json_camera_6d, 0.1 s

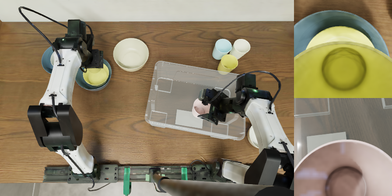R 225 39 817, -59 11 80, 28 -90 33, 77. L -230 -146 837, -2 0 100, 100 -3 2, 75. Camera 904, 1 -32 -95
{"right": {"position": [0.225, 0.039, 0.817], "rotation": [-0.754, -0.422, -0.503, 0.282, -0.900, 0.333], "gripper": 0.077}, "left": {"position": [-0.230, -0.146, 0.837], "rotation": [-0.028, -1.000, 0.000, 0.999, -0.028, 0.020], "gripper": 0.075}}

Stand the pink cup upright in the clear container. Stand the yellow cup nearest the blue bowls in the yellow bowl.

{"right": {"position": [0.217, 0.039, 0.813], "rotation": [-0.740, -0.396, -0.543, 0.247, -0.912, 0.327], "gripper": 0.058}, "left": {"position": [-0.230, -0.146, 0.837], "rotation": [-0.028, -1.000, 0.000, 0.999, -0.028, 0.020], "gripper": 0.058}}
